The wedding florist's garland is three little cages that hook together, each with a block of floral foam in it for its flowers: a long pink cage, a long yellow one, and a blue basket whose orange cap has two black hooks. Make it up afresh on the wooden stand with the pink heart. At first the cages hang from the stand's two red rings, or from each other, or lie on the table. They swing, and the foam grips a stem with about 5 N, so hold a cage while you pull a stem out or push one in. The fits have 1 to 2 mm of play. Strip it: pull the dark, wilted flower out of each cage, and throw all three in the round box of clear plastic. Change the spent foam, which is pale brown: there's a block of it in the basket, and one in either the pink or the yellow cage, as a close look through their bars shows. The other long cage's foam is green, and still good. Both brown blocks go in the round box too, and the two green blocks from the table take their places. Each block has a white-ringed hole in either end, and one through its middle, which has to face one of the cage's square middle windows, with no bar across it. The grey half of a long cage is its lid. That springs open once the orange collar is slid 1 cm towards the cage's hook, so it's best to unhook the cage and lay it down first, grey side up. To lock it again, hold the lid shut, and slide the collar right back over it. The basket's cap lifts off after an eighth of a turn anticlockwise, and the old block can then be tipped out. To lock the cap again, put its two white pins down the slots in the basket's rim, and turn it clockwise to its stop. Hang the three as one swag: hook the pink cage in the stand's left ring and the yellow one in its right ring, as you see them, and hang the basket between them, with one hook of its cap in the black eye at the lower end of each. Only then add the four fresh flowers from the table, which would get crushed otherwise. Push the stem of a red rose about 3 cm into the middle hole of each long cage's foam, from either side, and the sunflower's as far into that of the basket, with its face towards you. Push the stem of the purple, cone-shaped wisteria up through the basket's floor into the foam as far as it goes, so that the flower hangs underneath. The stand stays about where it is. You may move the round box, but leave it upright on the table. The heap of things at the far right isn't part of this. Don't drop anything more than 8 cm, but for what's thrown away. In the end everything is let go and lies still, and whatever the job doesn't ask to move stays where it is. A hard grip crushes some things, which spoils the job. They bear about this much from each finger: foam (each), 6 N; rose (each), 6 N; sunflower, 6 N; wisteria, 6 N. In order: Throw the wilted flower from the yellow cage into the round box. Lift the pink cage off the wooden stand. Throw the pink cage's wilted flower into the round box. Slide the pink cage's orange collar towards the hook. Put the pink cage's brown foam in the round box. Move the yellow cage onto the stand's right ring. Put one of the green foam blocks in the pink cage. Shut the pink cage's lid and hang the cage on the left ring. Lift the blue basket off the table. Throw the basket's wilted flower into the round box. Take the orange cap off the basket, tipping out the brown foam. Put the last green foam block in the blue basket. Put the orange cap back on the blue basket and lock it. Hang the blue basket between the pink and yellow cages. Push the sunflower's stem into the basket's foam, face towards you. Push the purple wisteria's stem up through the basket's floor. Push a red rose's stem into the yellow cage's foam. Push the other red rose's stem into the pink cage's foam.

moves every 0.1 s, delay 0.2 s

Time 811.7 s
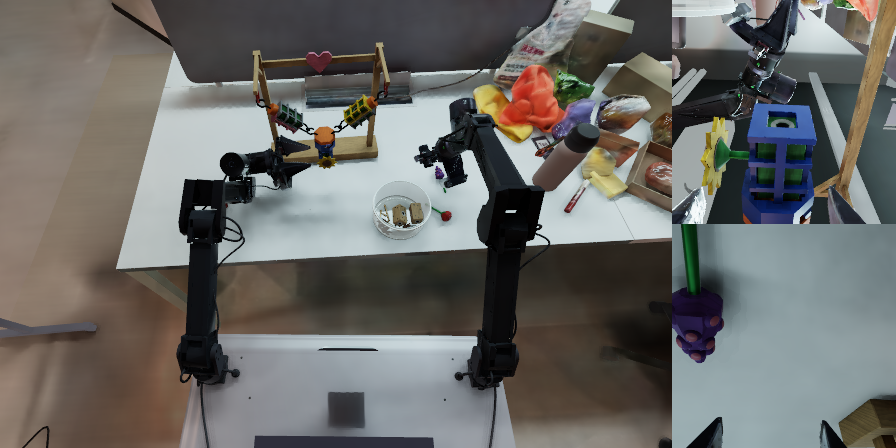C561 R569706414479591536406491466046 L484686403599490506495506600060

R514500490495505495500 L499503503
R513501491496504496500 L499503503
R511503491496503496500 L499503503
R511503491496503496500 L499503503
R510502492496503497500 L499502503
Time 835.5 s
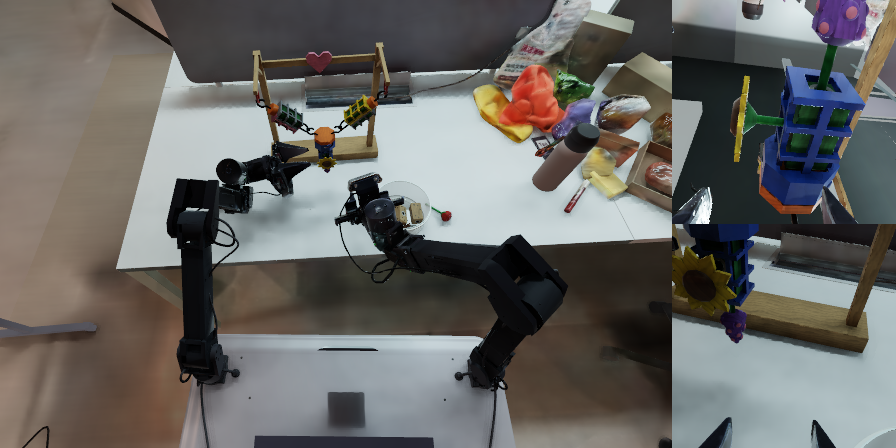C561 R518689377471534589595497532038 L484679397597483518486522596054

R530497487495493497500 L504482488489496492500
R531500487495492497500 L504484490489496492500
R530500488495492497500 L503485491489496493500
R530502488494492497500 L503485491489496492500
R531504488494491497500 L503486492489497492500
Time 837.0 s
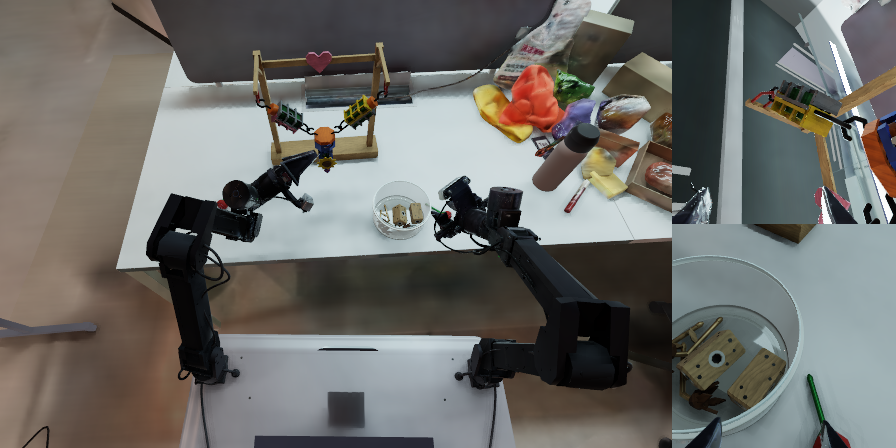C561 R569696367456561566581496558047 L490660383582466546490571570054

R522521500494489498500 L503493497489498490500
R520523502494489498500 L503494498489497490500
R519523502494490499500 L503495498489498490500
R509512500497493500500 L504494499488498488500
R499502498499495502500 L504494499486497487500
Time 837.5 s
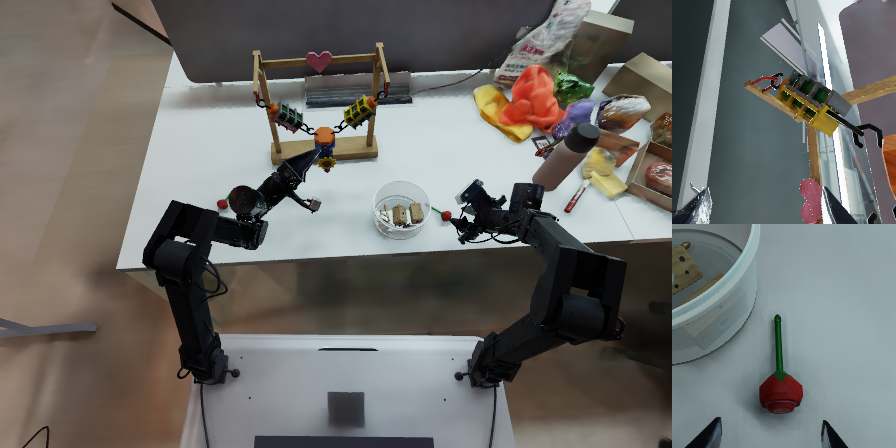C561 R583707368452570553574499568047 L492656382575463555499582558054

R494497499500497503500 L505495500485497486500
R494497499500498503500 L505496502485497485500
R494497499500498503500 L505499505485498484500
R494497499500498503500 L505499506485498484500
R496498499 L505500508486498483500
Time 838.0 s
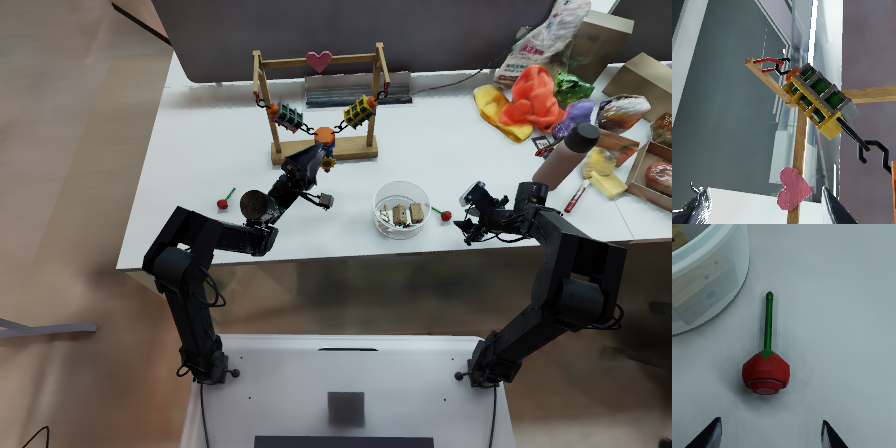C561 R585709368452572550571499570047 L495654382564461566514590540054

R498499500 L506502509486497483500
L507505512486497483500
L508507514486498484500
L509509517487498483500
L510510518488498483500
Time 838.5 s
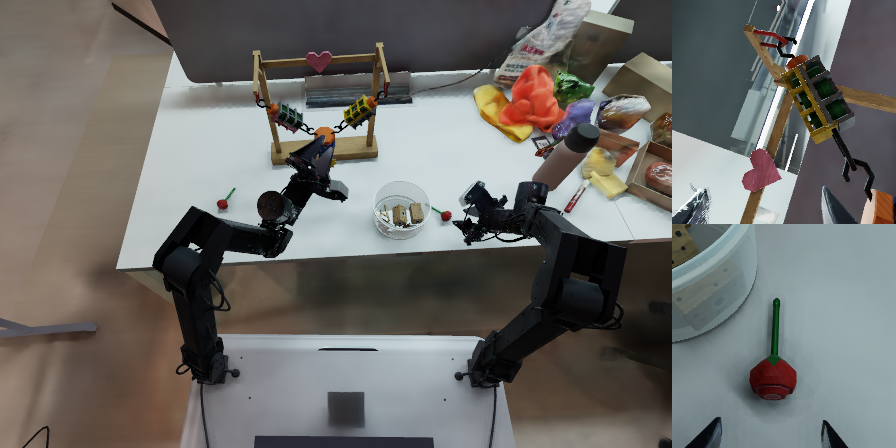C561 R584709368449571549570501571047 L498653386550461577536590523054

L511512520488498483500
L511511520489498484500
L509509514492499488500
L510506510495499491500
L511502508496500493500
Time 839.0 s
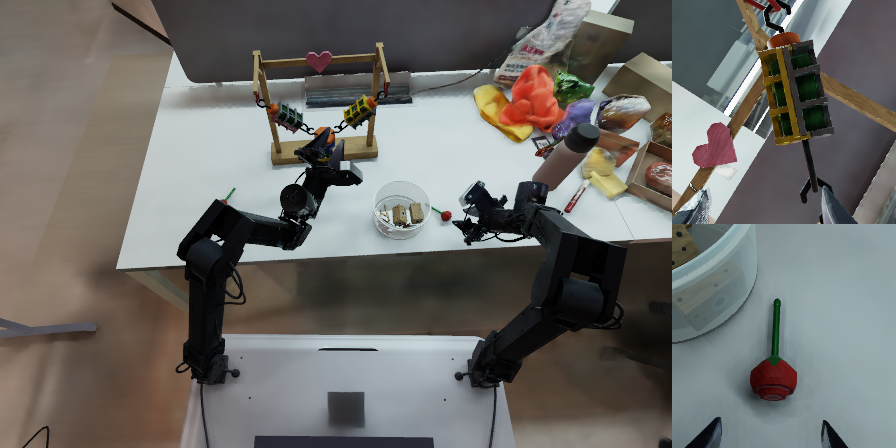C561 R584709368449571549570501571047 L502657395536464586557582511054

L511502507497500495500
L509502506497500496500
L508502505497500496500
L508502504498500497500
L508502504498500497500
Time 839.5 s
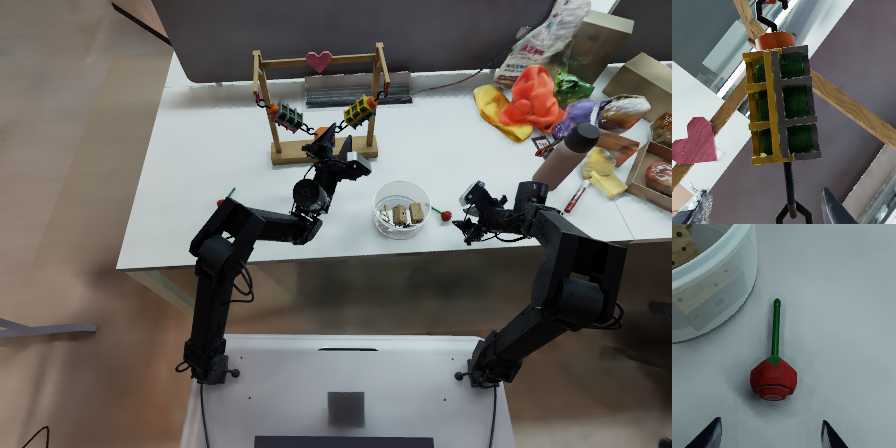C561 R584709368449571549570501571047 L505658399531465589563577509054

L508502505498500497500
L506502503499501497500
L504502501
L502502500
L502501499
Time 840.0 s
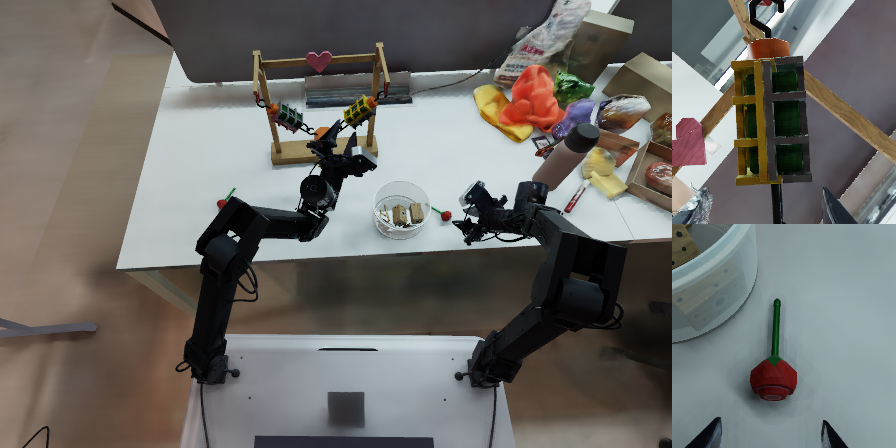C561 R584709368449571549570501571047 L508658401528466590567574507054

L502501499
L502501499
hold
hold
hold
hold
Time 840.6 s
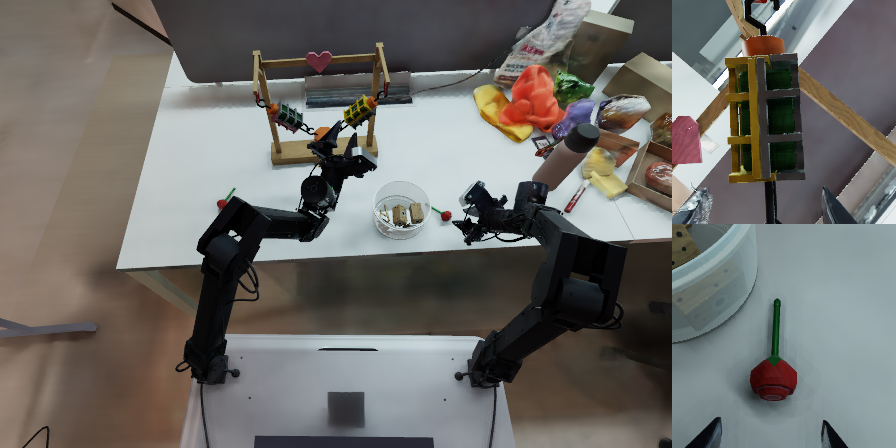C561 R584709368449571549570501571047 L508659401528466590567574507054

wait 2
R494507506 L503497505
R489512510 L504495510499500500500
R489513512 L504496511
R494512511 L503499510
R498508507 L502502507
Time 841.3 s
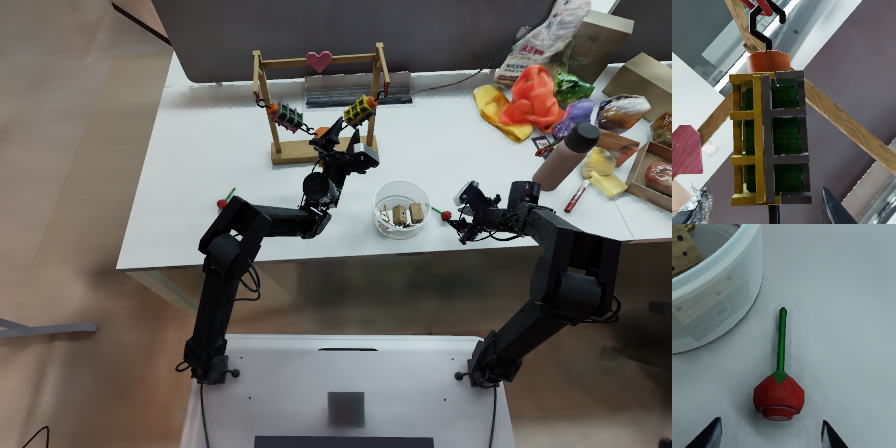C561 R581711370448570548568501573047 L510656403528465589568573507054

R499507505500502499491 L502501507498501500500
R499507505501502499491 L502499508
R499508505500502499495 L502498508
R499507505 L503499508
R499506505 L503500508
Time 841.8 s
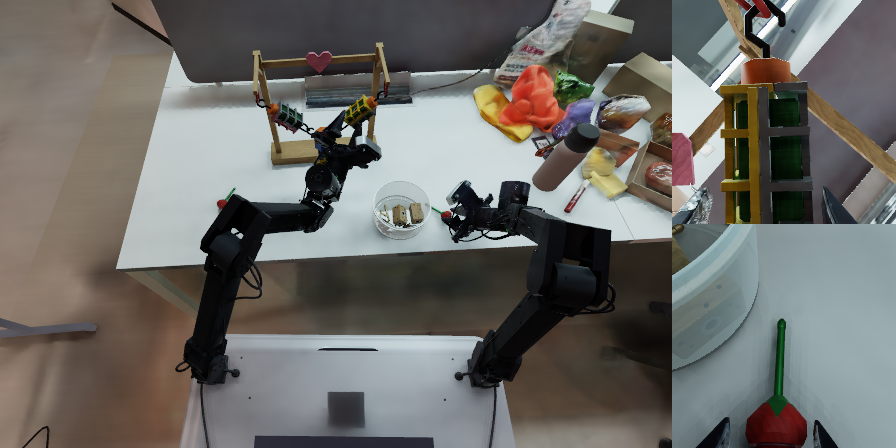C561 R578715373448570549569501573039 L511655406529466589569573506054

R499506505 L502500508
R501504504 L500501506499500500475
R502502503 L499501503499500500475
R503501502 L499502501499500500486
R503501502 L499501501499499500492
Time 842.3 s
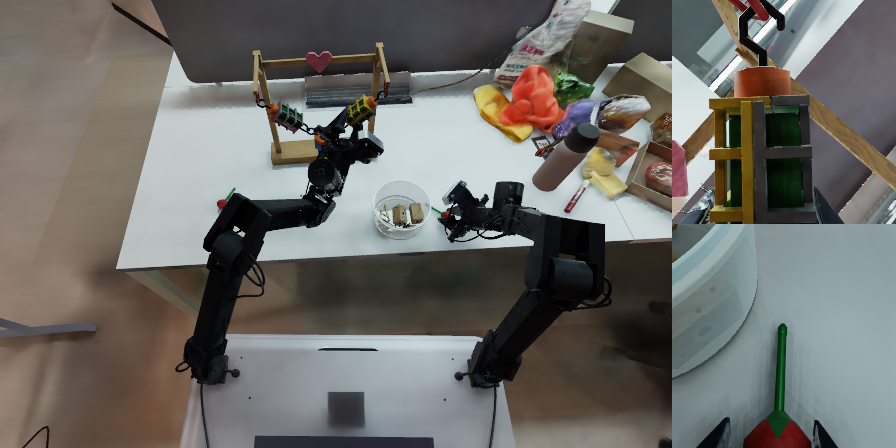C561 R577717374448570549569501572039 L513654409529466589569572505041

R503501502 L499501501499499501492
R503501502 L499501501499499501492
R502501501
L499501501499499501463
L499501501
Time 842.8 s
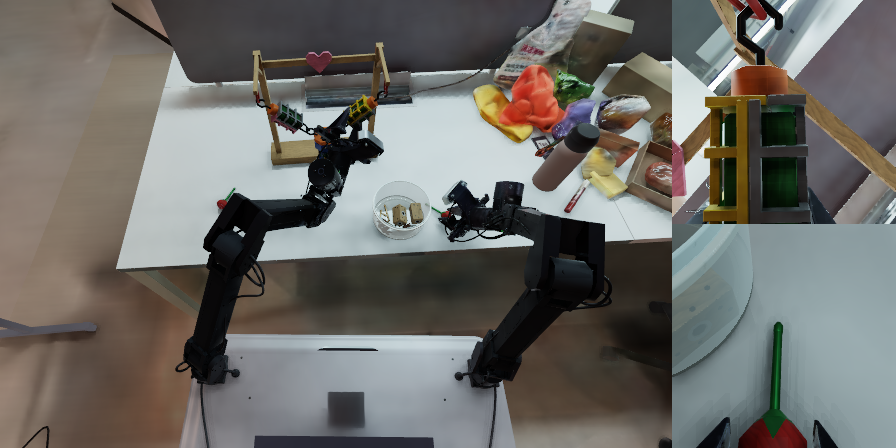C561 R577717375449570549570501572039 L513654409529466589569572505038

hold
hold
hold
hold
hold
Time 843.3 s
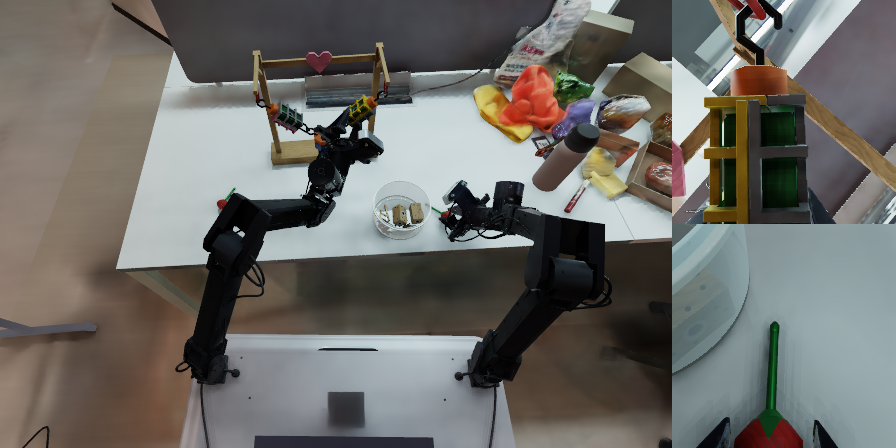C561 R577717375449570549570500572039 L513654409529467590569573504038

hold
L500501501495505499490
L501502501489511499490
L503502500486515499490
L503503500486516499490
L503503499486515499490
L503503499485515499490
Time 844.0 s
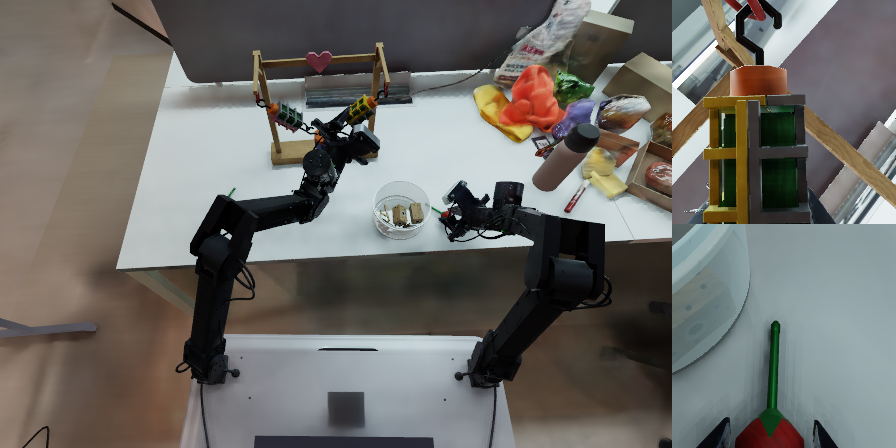C561 R577717375449571549570500572039 L513654409540479589568572487038

L504503499485515498490
L504504499485515498490
L503503498490510499490
L502503499495505499490
hold
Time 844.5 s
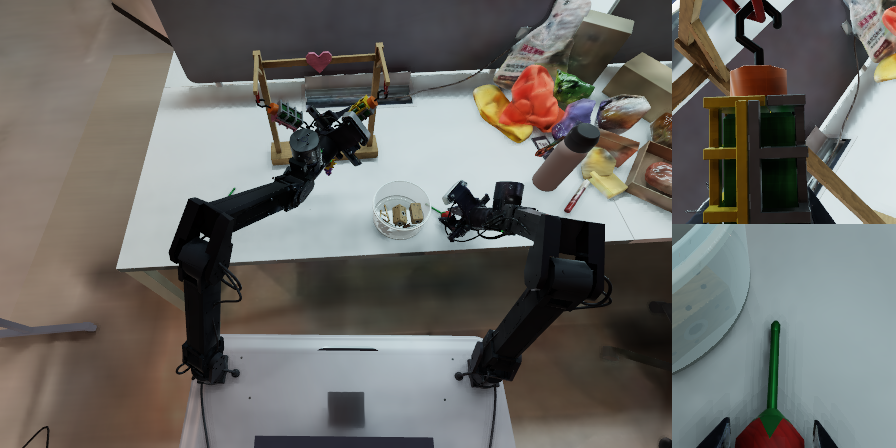C561 R577717375449571549570500572039 L513655409558497581564564457038

hold
R500500500500500500495
R500500500500500500495
R500500500500500500495
R500500500500500500495
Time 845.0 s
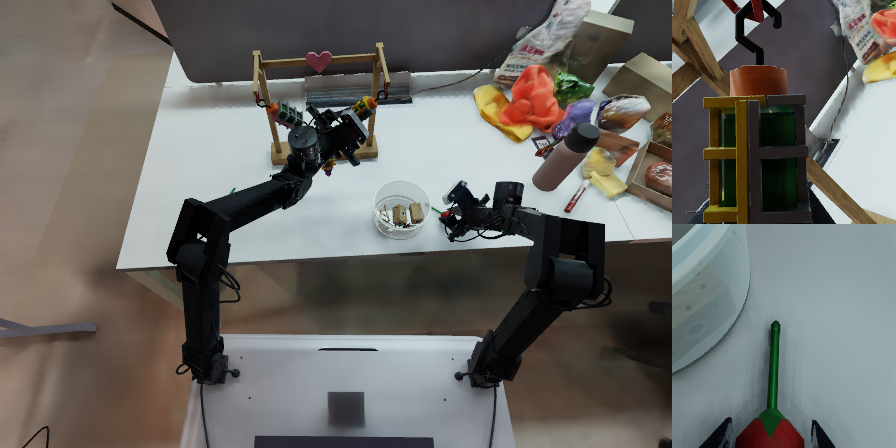C561 R577717375449571549570500572037 L514655409560498580563563454038

R500500500500500500495
R500500500500500500495
R500500500500500500495
hold
hold
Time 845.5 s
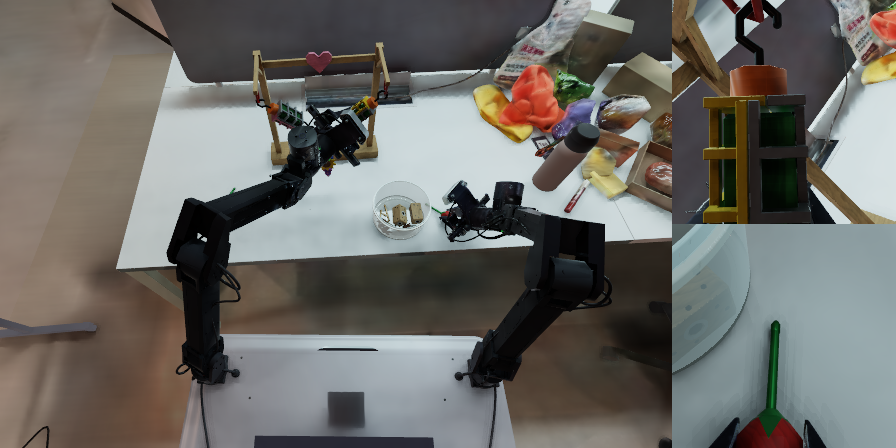C561 R577717375449571549570500572030 L514655409560498580563562454038

R500500500500500500508
hold
hold
hold
hold
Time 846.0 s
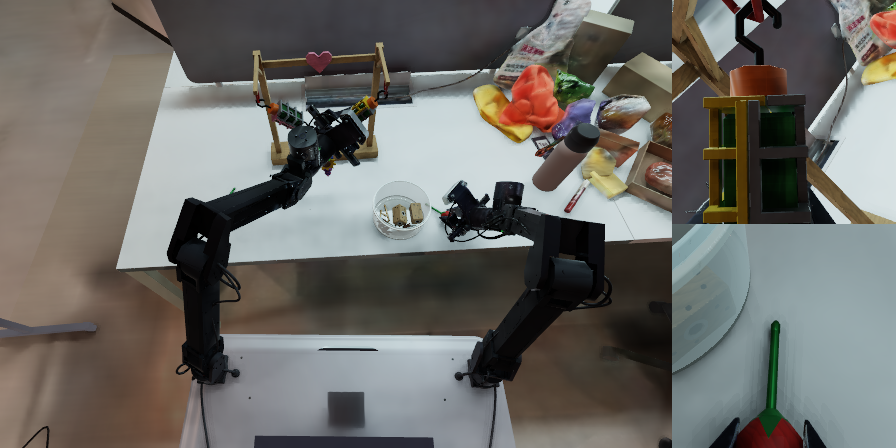C561 R577717375449571549570500572030 L514655409560498580563562454038

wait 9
R500485500
R500470500
R503461503501498504500
R506463505502497508500
R502470506502495515500
R497472509503493519500
R485473510504492522500
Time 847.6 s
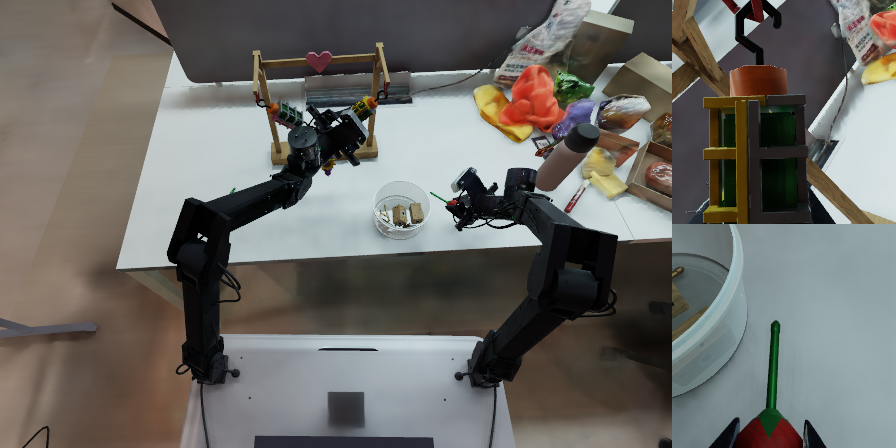C561 R579704377445567550569503572030 L514655409560498580563562454038

R476472510504493523500
R469472511504493522500
R466472512505494520500
R472477509504495516500
R472479508503495515500
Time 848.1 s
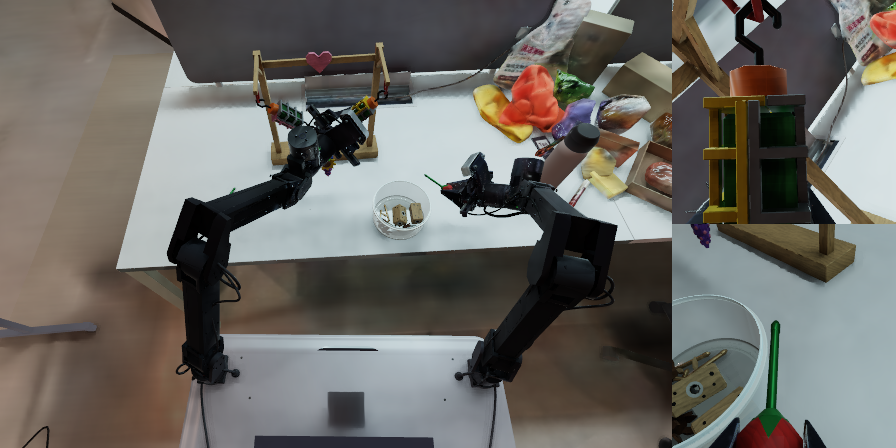C561 R571694382423544547559520578030 L514655409560498580563562454038

R468479508503495516500
R467479508503495516500
R466477508504495515500
R467477508503496515500
R468477508503496515500
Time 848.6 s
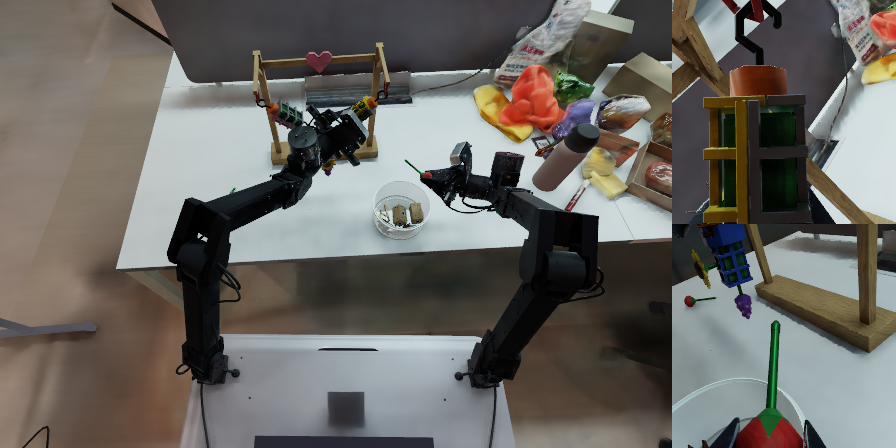C561 R556686387413523543548529583030 L514655409560498580563562454038

R468476508504495516500
R469475508504495517500
R473476507504496515500
R477474509504498512500
R479474512504499511500
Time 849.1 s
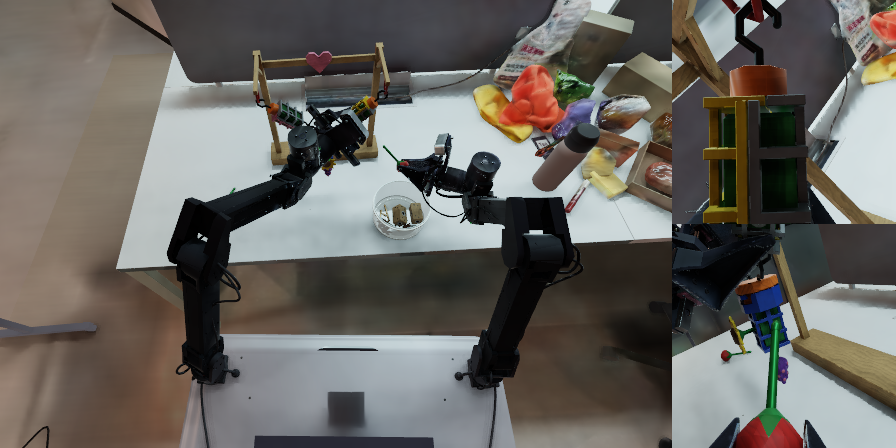C561 R540679390407500536534536587030 L514655409560498580563562454038

R485479511502500508500
R490483509501501504500
R492484510
R493486511
R496489508
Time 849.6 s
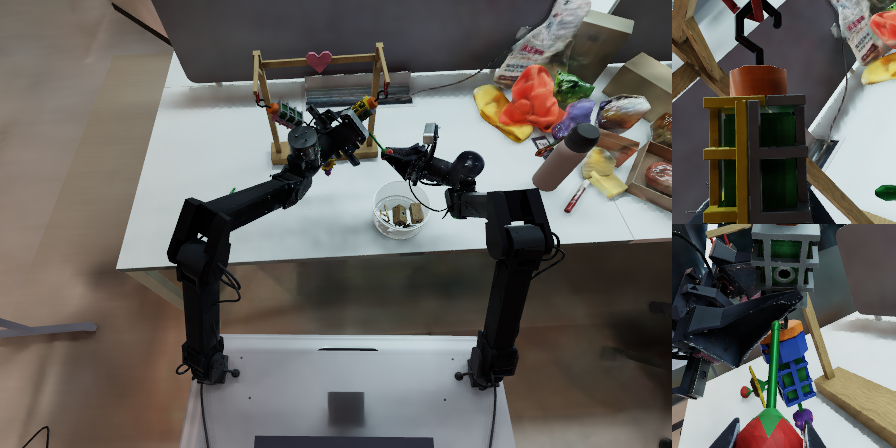C561 R531671393406488533526538589030 L514655409560498580563562454038

R499493504
R501494503
R502494502
R502494502
R501493502
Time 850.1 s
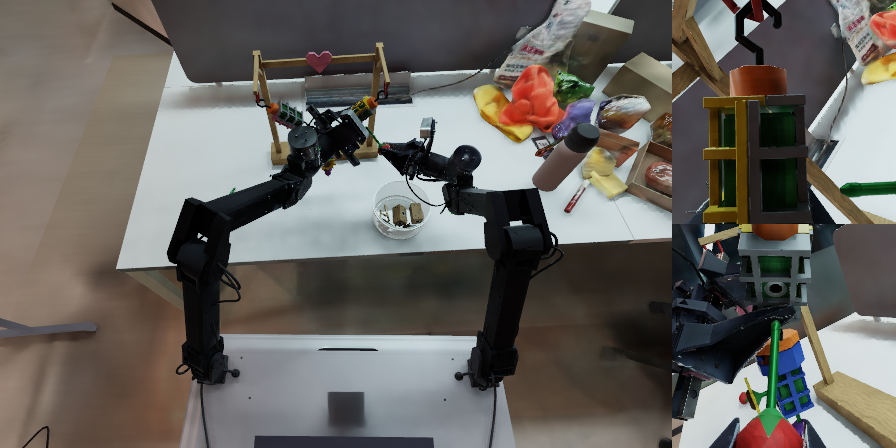C561 R530670395406489533526540588030 L514655409560498580563562454038

R501495502
R501496501
hold
hold
hold
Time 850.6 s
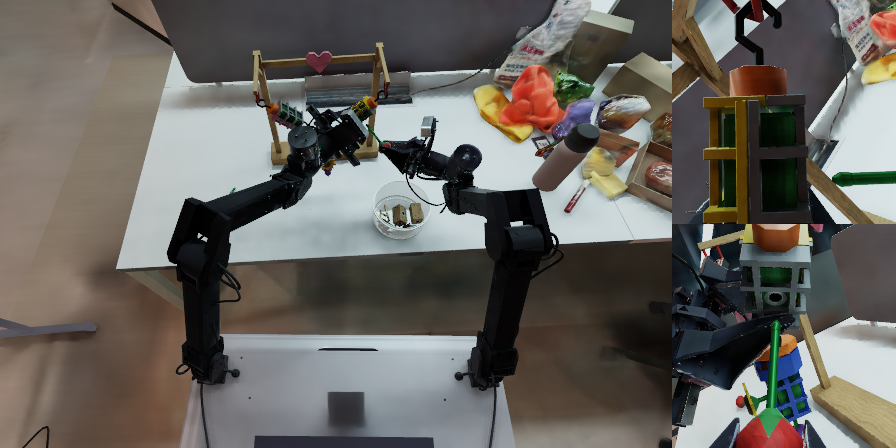C561 R530668396407488534528538588030 L514655409560498580563562454038

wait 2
R498498502
R497495504
R496494504
R494495503
R496497502
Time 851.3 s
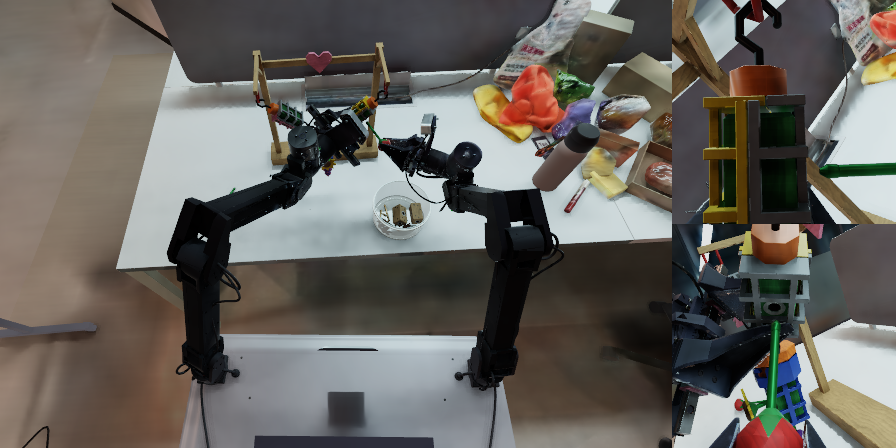C561 R530667397407488535528538588030 L514655409560498580563562454038

R498499501
hold
hold
R498498501
R496496502501499501500
R493495504
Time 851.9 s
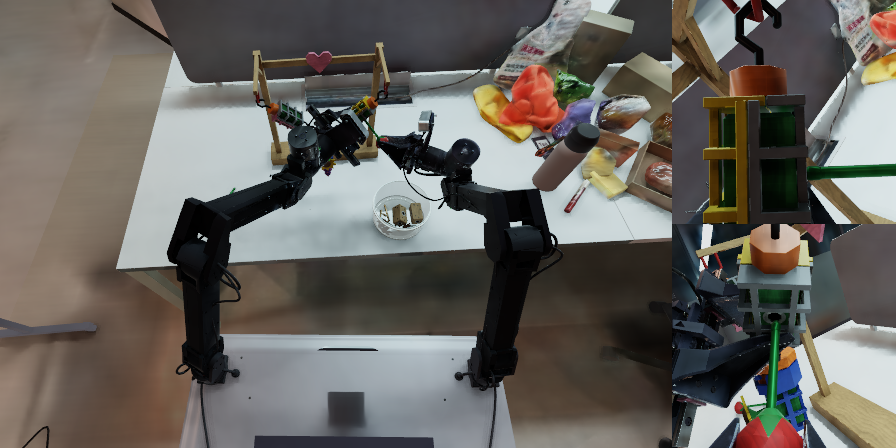C561 R528666398407488535528538588030 L514655409560498580563562454038

R492495505
R491495507501499501500
R491494508
R490493508501499501500
R488491508501499501500
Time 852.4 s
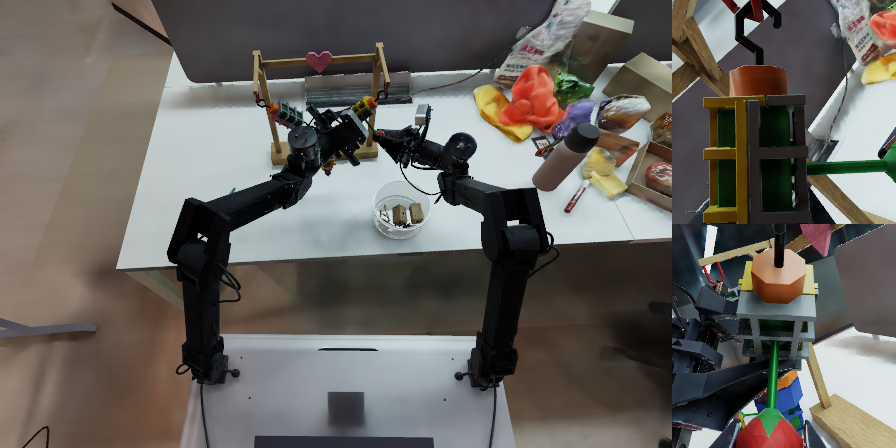C561 R526663400407486533527536590030 L514655409560498580563562454038

R492494505
R496499502
R498501501
R498501501
hold
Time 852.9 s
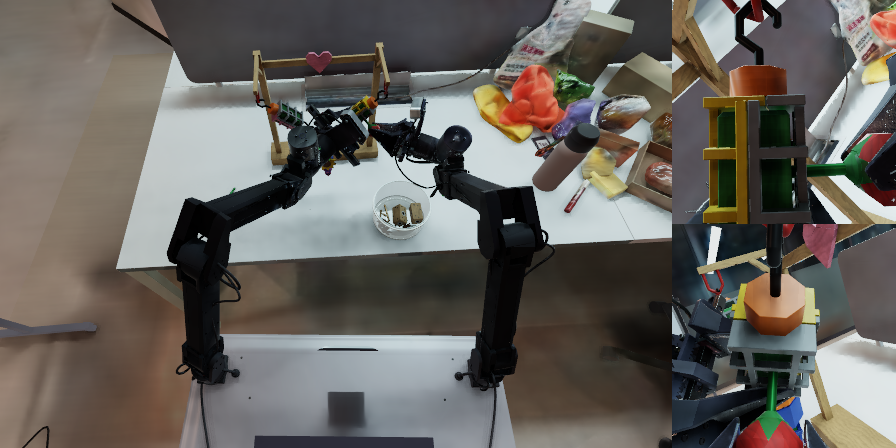C561 R523660402406486532526535590030 L514655409560498580563562454038

hold
hold
hold
R499499500
R500498500
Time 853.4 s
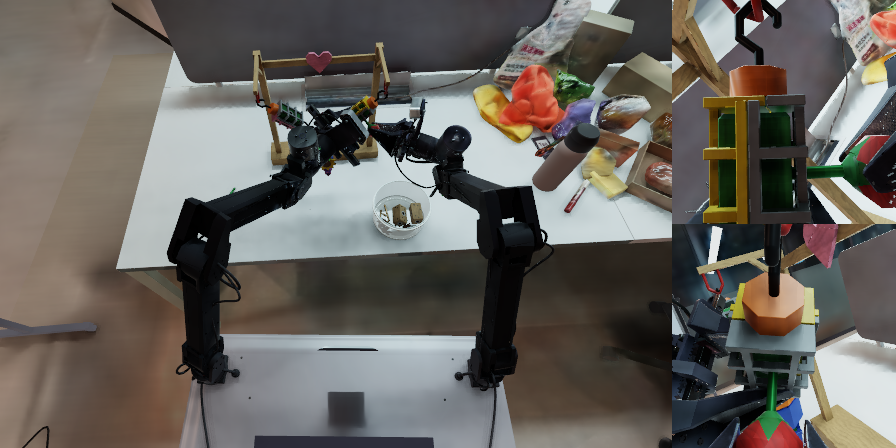C561 R523660402406485532525535590030 L514655409560498580563562454038

R500498500501501500514
R500499500501501500513
R501499499500500499508
R503499499
R503500499
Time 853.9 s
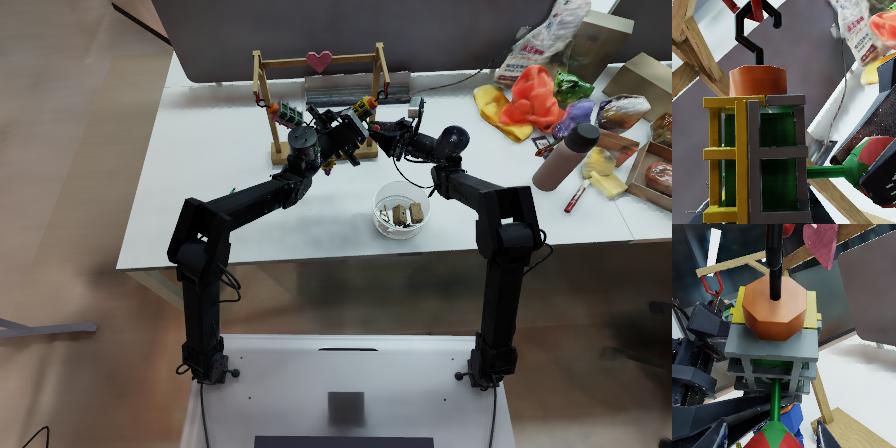C561 R522660402407485533526535590042 L514655409560498580563562453038

R501499498
hold
hold
R514506494
R526511488
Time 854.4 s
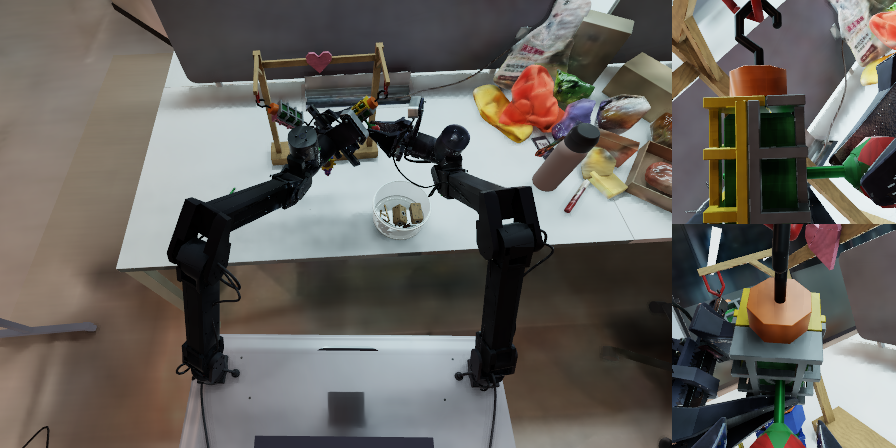C561 R522659402406485532525535590042 L514655409560498580563562453038

R530510487
R517503492 L499499500506494501490
R504499496 L499499500511489500490
R498498498 L497498501514486500490
R498499498 L497498501514486500490
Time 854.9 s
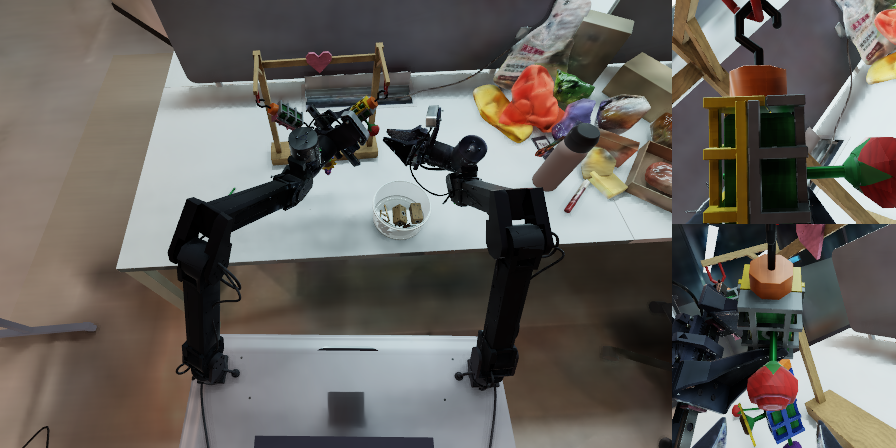C561 R532663399407486533527535590042 L514655409559497581564563456038

R498499499 L497498501514485500490
R498500499 L497497500514485500490
L497497500514485500490
L497497500515485501490
L498497500510490501518
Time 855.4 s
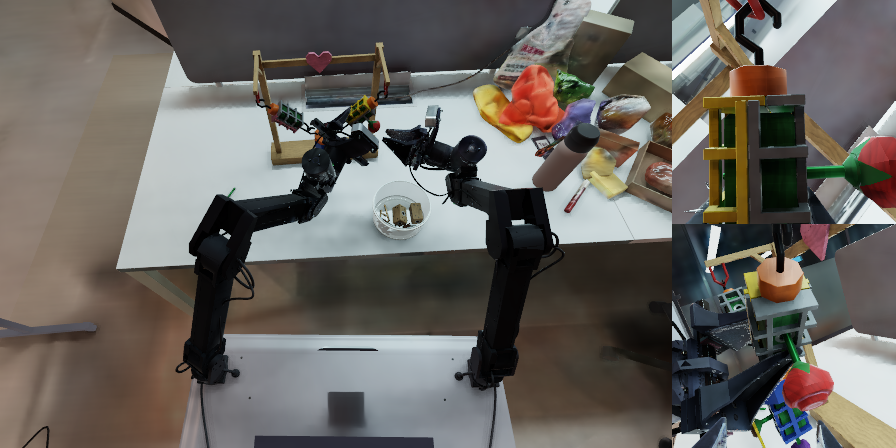C561 R531663399407486532526534590042 L513655409538476589570570489038

L498498500504496501518
L499498500501499500515
L500497499
L501496498
L502496498
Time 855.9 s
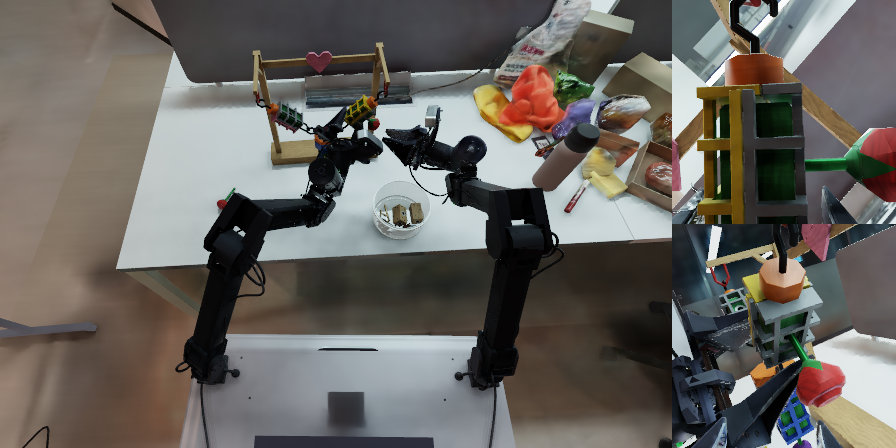C561 R531662398406485532526534590042 L512655410528468590569572504054

L502496498
L502497498
L501498499
L496504486
L491510473
L490509470
